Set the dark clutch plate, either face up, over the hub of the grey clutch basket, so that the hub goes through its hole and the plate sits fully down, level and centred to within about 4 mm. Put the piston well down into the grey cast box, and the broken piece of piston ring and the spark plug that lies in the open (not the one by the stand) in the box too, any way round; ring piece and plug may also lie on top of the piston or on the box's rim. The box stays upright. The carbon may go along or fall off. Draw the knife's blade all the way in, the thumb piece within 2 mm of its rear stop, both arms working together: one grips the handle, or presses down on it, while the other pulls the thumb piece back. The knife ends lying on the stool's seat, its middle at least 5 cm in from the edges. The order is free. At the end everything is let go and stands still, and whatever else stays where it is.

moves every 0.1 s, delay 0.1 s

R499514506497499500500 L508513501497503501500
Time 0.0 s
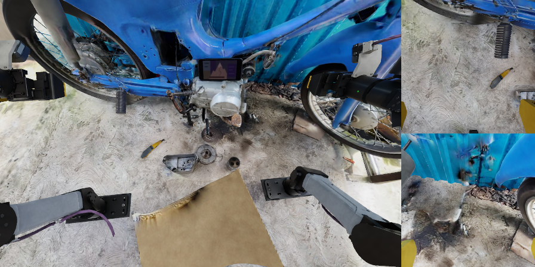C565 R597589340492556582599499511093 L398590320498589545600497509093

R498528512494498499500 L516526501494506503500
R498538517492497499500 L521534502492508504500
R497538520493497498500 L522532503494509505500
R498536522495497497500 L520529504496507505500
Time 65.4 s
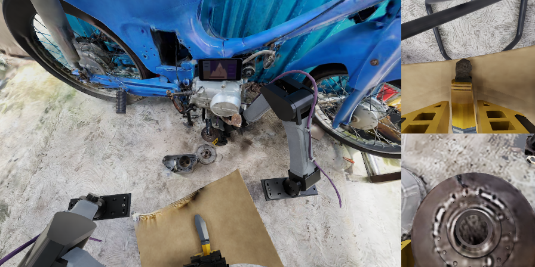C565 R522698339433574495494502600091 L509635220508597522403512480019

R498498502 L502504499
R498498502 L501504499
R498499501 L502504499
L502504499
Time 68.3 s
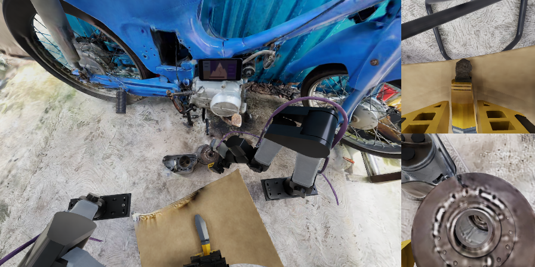C565 R519685306436573524541505591091 L509635220508597522403512480019

R497511520506511496490 L502504499
R504516517506510495490 L502504499
R505517516506508495490 L502504499
R501512517507507498490 L502504499
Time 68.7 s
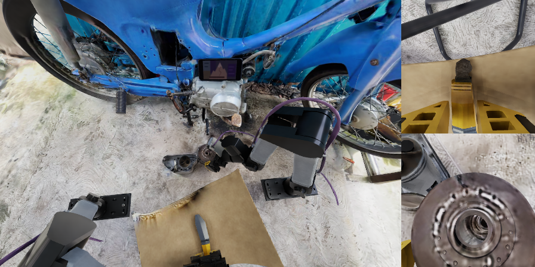C565 R518687307439575525545506589091 L509635220508597522403512480019

R496507519509507500490 L502504499
R495506520509507501490 L502504499
R494504520510507501490 L502504499
R494501520510506502490 L502504499
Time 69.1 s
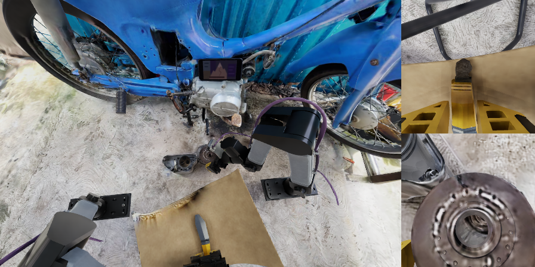C565 R519691306441577524545506589091 L509635220508597522403512480019

R495499520510506501490 L502504499
R496499519509506501490 L502504499
R496499518509506500490 L502504499
R496499518509506500490 L502504499
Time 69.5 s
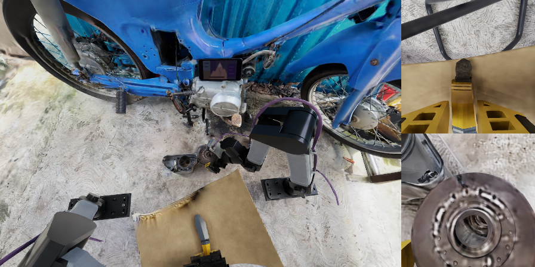C565 R519692307441576525545506589091 L509635220508597522403512480019

R496499518509506500490 L502504499
R498499517509506500490 L502504499
R500498513507505500490 L502504499
R501498509505504500490 L502504499
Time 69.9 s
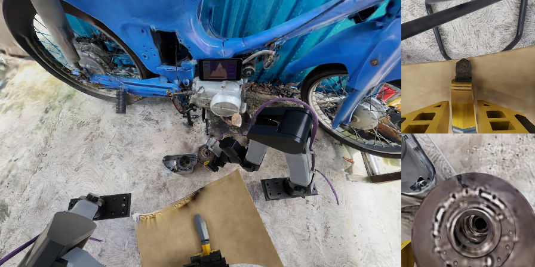C565 R517692309441575530548503588091 L509635220508597522403512480019

R501499506503503500490 L502504499
R500500503 L502504499
R501501501 L502504499
L502504499
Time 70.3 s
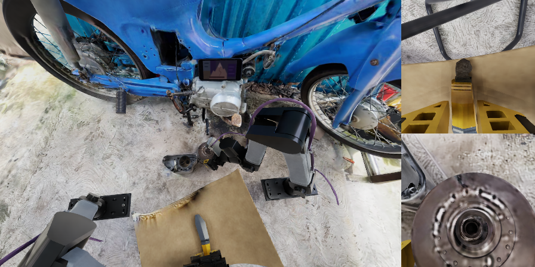C565 R517691312442574534550499586091 L509635220508597522403512480019

L501504499
L502504499
R499501499 L502504499
R498501499 L502504499
R498504499 L501504499
R499506499 L501504499
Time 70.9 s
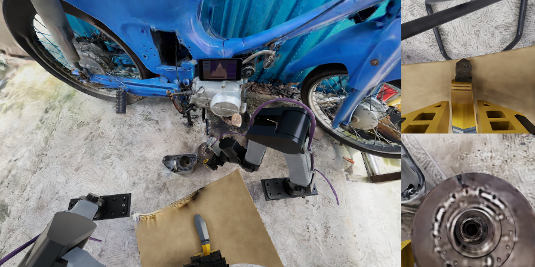C565 R517691312442573535551500586091 L509635220508597522403512480019

R500508498 L501504499
R500507499 L502504499
R499505500 L502504499
R498504501 L502504499
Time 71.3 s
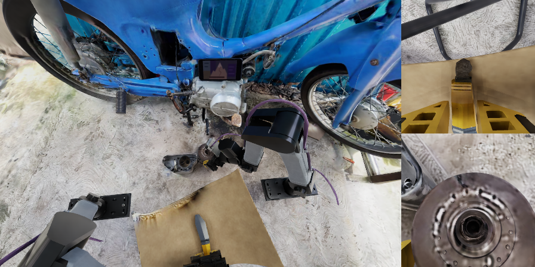C565 R517694311443575534551500586091 L509635220508597522403512480019

R498506501 L502504499
R499508500 L502504499
R499508500 L502504499
R500507500 L501504499
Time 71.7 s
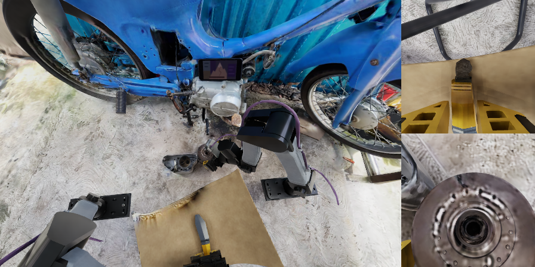C565 R517697311442574534551500586091 L509635220508597522403512480019

R499506500 L501504499
R499507500 L502504499
R501508499 L502504499
R502508499 L502504499
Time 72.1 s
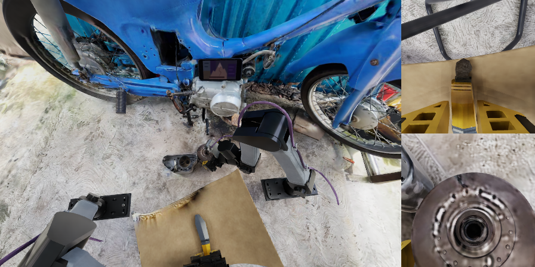C565 R516698312441573535551500586091 L509635220508597522403512480019

R502507499 L502504499
R503507499500499497490 L502504499
R503507498499499497490 L502504499
R503507498499499497490 L502504499
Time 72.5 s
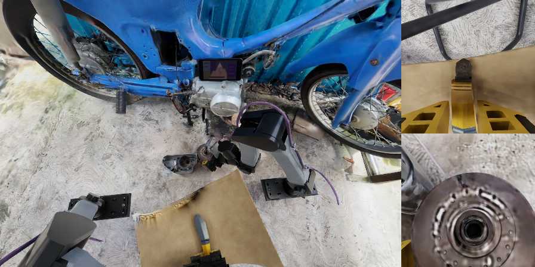C565 R516698312440572535551500586091 L509635220508597522403512480019

R503507498499499497490 L502504499
R503507498499499497490 L502504499
R503507498499499497490 L502504499
R503507498499499497490 L502504499
R503507498499499497490 L501504499
R503507498499499497490 L501504499
R503507498499499497490 L502504499
R503507498499499497490 L502504499
R503507498499499497514 L502504499
R503507498499499497500 L502504499
R503507498499499497500 L502504499
R504507498499499497500 L502504499
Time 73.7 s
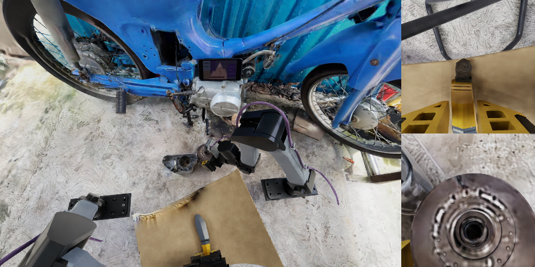C565 R516698312440572535551500586092 L509635220508597522403512481019

R504506497499499497500 L501504499
R504506497499499497500 L502504499
R514501491499499497500 L502504499
R524498486499499497500 L502504499
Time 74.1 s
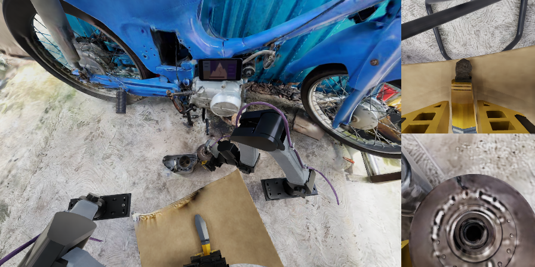C565 R516699312440572535551500586093 L509635220508597522403512481019

R529489482499499497500 L501504499
R530480482 L501504499
R517469487499501499500 L502504499
R505460493498504501500 L502504499
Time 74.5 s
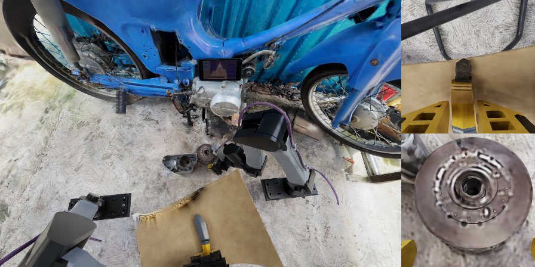C565 R524697307443575534551500586093 L509635220508597522403512481019

R502462493495506500500 L502504499
R511471489491509495500 L502504499
R520480485488511491500 L501504499
R525484482487512489500 L501504499
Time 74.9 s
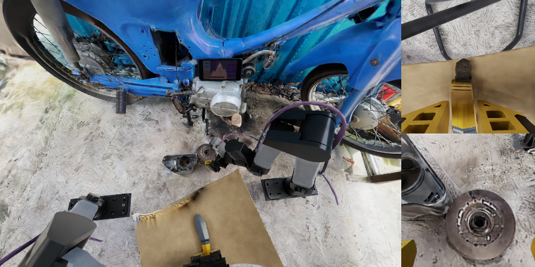C565 R518680308437569536553503585093 L509635220508597522403512481019

R526483483487513489500 L502504499
R527482484488513490500 L501504499
R525478486489513491500 L502504499
R524476486489513492500 L502504499
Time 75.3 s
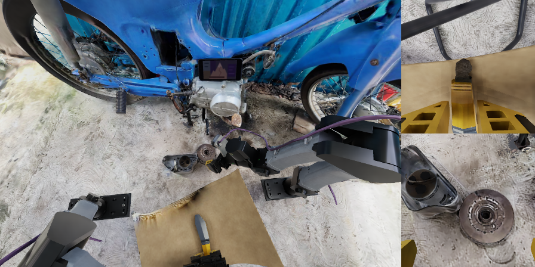C565 R519670304441573536560509580093 L509635220508597522403512481019

R523472488489513492500 L502504499
R523471491488514492500 L501504499
R519469496486515491500 L502504499
R515469498484515490500 L501504499
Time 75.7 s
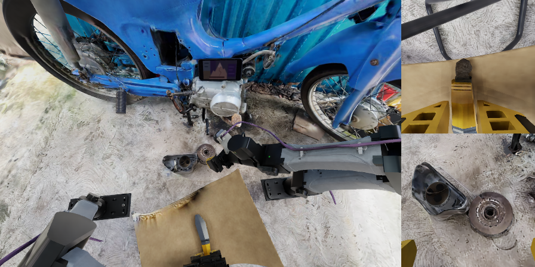C565 R519656302444574536567516573093 L509635220508597522403512481019

R505471493482514487460 L501504499
R499472486479513486460 L502504499
R494476473478511483460 L502504499
R494484459477509480460 L501504499
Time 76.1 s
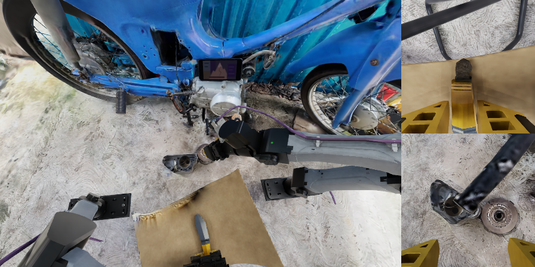C565 R512640303449579532575523563048 L509635220508597522403512481019

R497488449476508479466 L502504499
R500488446477509478486 L502504499
R505490450479509479500 L501504499
R509492453482509479500 L502504499
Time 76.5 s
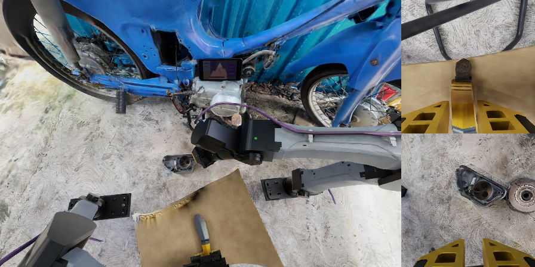C565 R499630290458589518579526556010 L509635220508597522403512481019

R515496459484508480500 L502504499
R517496458485508480500 L502504499
R518496457485508480500 L501504499
R517495455485508480500 L502504499
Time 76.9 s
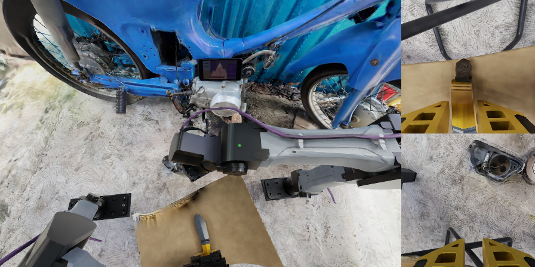C565 R494625277467594508583525550010 L509635220508597522403512481019

R523500453486508479500 L502504499
R530505453486509477500 L501504499
R535508452486509476500 L501504499
R533508465489508479500 L502504499
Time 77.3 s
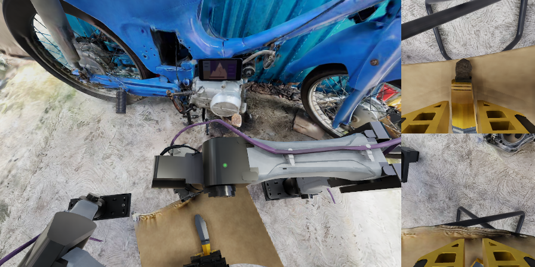C565 R492622262476597498587523544010 L509635220508597522403512481019

R534510466490509478500 L502504499
R536512466491509477500 L501504499
R535513463491508477500 L501504499
R534511469493507478500 L501504499
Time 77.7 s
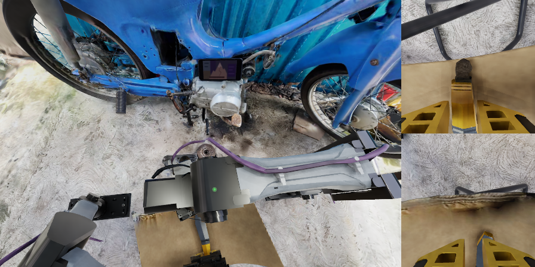C565 R494624251487599490591516538010 L509635220508597522403512481019

R533511477494507481500 L501504499
R530510483496506483500 L502504499
R530510485497505484500 L501504499
R530512487498504484500 L501504499
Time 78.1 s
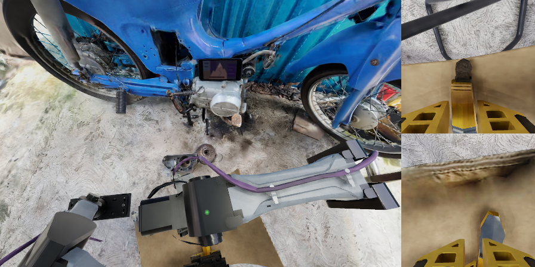C565 R497627243493599485593512535010 L509635220508597522403512481019

R529513490499504485500 L501504499
R528513493500504486500 L501504499
R528515495500503487500 L501504499
R527515495500503487500 L501504499
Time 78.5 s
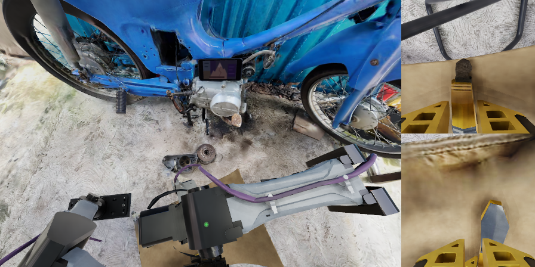C565 R498628239496599483594509533010 L509635220508597522403512481019

R525514495500503488500 L501504499
R522511496500503490500 L502504499
R522510498500502490500 L501504499
R521508500500502490500 L501504499
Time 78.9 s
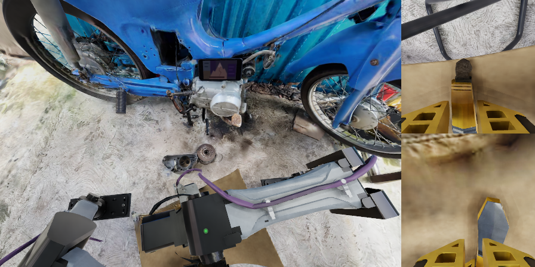C565 R499630237498599484594508533010 L509635220508597522403512481019

R521506501500502490500 L502504499
R521506501500502490500 L501504499
R521506501500502490500 L502504499
R520505501500502490500 L501504499
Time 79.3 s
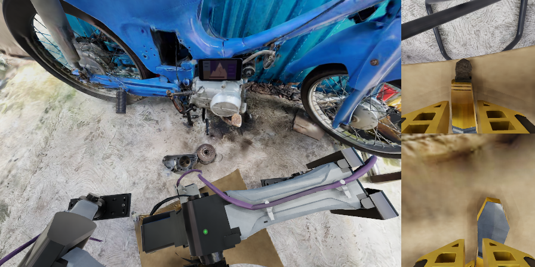C565 R500631237499599483594507532010 L509635220508597522403512481019

R518503502500501492500 L501504499
R514501502501501494500 L501504499
R510501502501500496500 L502504499
R505498501 L501504499
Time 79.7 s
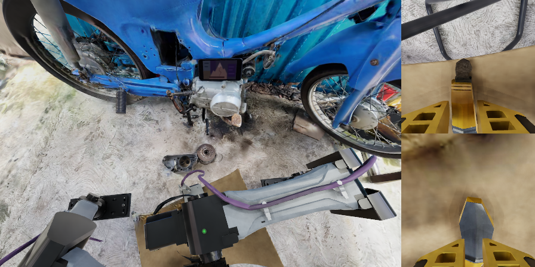C565 R504633237505598483595500531010 L509635220508597522403512481019

R502498500 L501504499
L501504499
R499498500 L501504499
R499498500 L501504499
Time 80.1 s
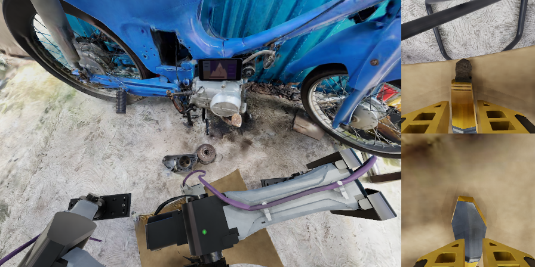C565 R505633237507598483595499531010 L509635220508597522403512481019

R498498500 L501504499
R498498500 L501504499
R498498500 L501504499
R498498500 L501504499
R499498500 L501504499
R499498500 L501504499
R496500500 L502504499
R494501499499500502500 L502504499
R495508499 L501504499
R496515500500500501500 L501504499
R498528507 L502505496
R498536514 L503505493
R499547520 L503506490
R500549519 L504506490
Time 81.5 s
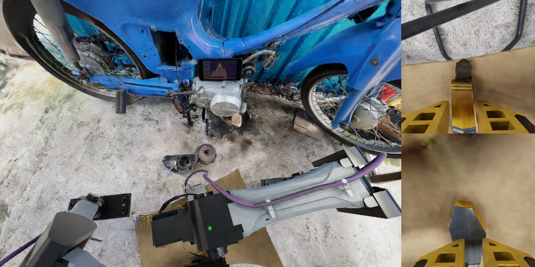C565 R505634237503598480595504531010 L509635220507597522403512481019

R497550533504499495500 L505505485498497499490
R493551547507499494500 L507505478498497499490
R491554561510499494500 L508505471498497498490
R492554560514500494500 L508505473497498497490
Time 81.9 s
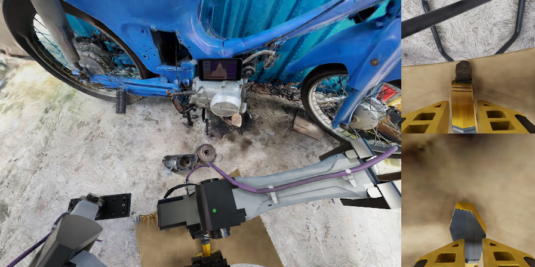C565 R505634238500595469595509531010 L509636220505597526402510480019

R494554553517500494500 L508504473494498496490
R500500500500500500500 L500500500500500500490
R500500500500500500500 L500500500500500500490
R501500496 L501500496
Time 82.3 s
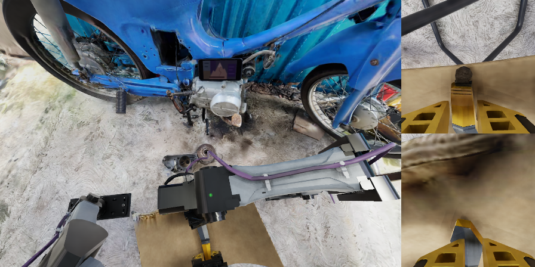C565 R504635242500595468595510530010 L509636220504595531403511480019

R501500498 L500500496
L500500496
L500500496
R500490497 L500500496
R500480495 L500500496
R499481490505500497500 L501500497
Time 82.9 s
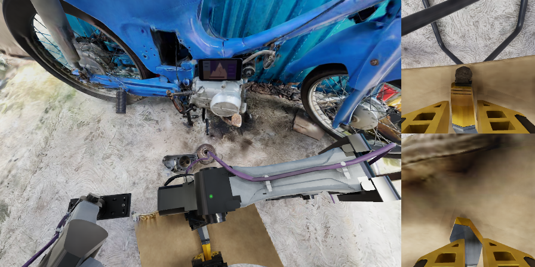C565 R505633241500595468595510530010 L509636220504595531403511481019

R499488488508500495500 L501500497
R501500489511500492500 L501500497
R503509495511501491500 L501500497
R503513501510502493500 L501500497
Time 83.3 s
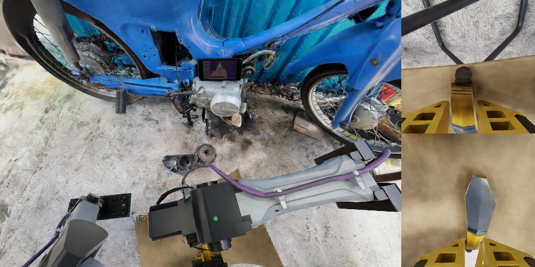C565 R504627235502596472594508533010 L509636220504595531403511481019

R502512503508503496500 L501500497
R499512501506503498500 L501500497
R498513499506503499500 L501500497
R498515499506502499500 L501500497
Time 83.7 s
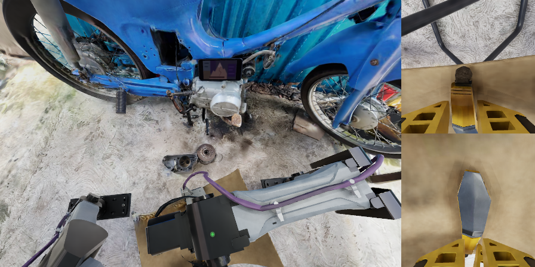C565 R505628233505597477594503533010 L509636220504595531403511481019

R497515500505502499500 L501500498
R496514502504502500500 L501500498
R495513504503502500500 L501500498
R494512504503502500500 L501500498
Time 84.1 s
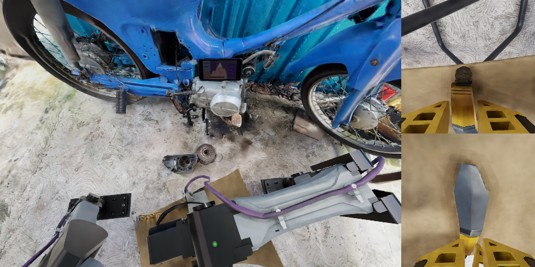C565 R506629232506598479595501532010 L509636220504595531403511481019

R493511504 L501500498
R493511504 L501500498
R494510503 L501500498
R496509502 L501500498
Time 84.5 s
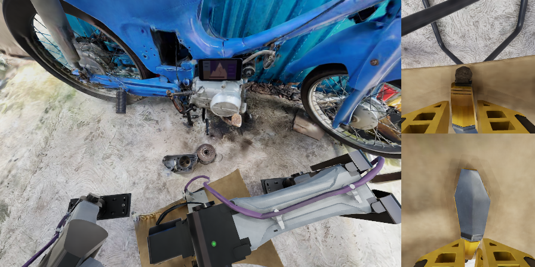C565 R506630233505598480595501532010 L509636220504595531403511481019

R497505502 L501500498
R499502502 L501500498
L501500498
L501500498
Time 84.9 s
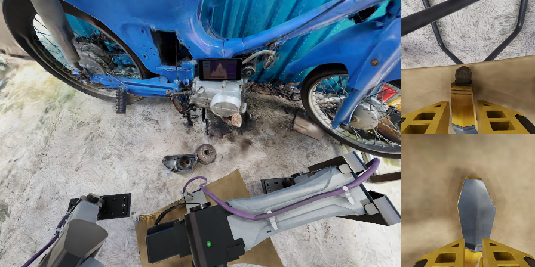C565 R505632233505598481595501531010 L509636220504595531403511481019

L501500498
L501500498
R502508500 L501501496
R503516500 L501501494
R502525509 L502502489
R501532518 L503503485497500499490
R501543527 L504504480497500499490
